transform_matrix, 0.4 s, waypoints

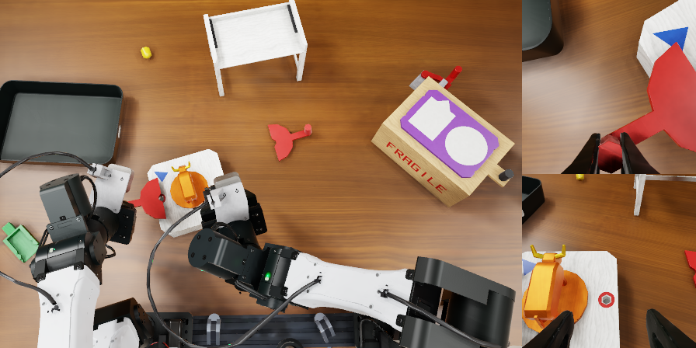R 238 86 129, 83 25 -49, 29 -96 0, 48. L 229 289 87, 54 -2 -84, -23 -97 -13, 15. Camera 29 22 903, 30 0 -95, -1 -100 0
right matrix: 0.474 0.289 0.831 0.238 0.139 -0.957 0.254 0.086 0.869 -0.005 -0.494 0.129; gripper: 0.048
left matrix: 0.813 -0.229 0.535 0.229 -0.261 -0.965 -0.016 0.289 0.520 -0.126 -0.845 0.087; gripper: 0.015

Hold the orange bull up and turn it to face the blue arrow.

right matrix: 0.476 0.280 0.834 0.224 0.126 -0.960 0.250 0.132 0.870 -0.014 -0.492 0.116
left matrix: 0.813 -0.228 0.536 0.229 -0.261 -0.965 -0.016 0.289 0.521 -0.127 -0.844 0.086; gripper: 0.000
